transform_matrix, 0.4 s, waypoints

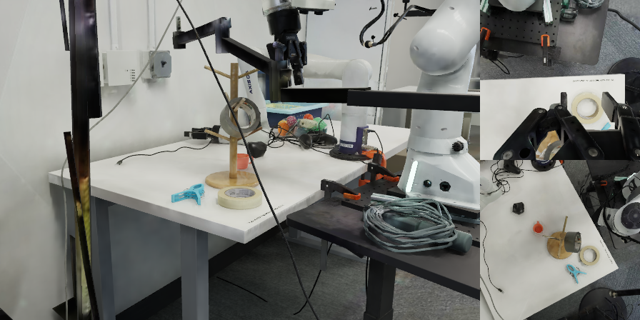R 260 209 312, -21 -5 -98, -15 99 -2, 50. Camera -438 1035 391, 71 -66 -25, -68 -73 1
matrix: -0.967 -0.149 -0.207 0.260 -0.142 0.989 -0.052 0.209 0.212 -0.021 -0.977 0.312; gripper: 0.050

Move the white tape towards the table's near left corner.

matrix: -0.798 -0.597 -0.081 0.298 -0.596 0.802 -0.036 0.268 0.087 0.020 -0.996 0.182
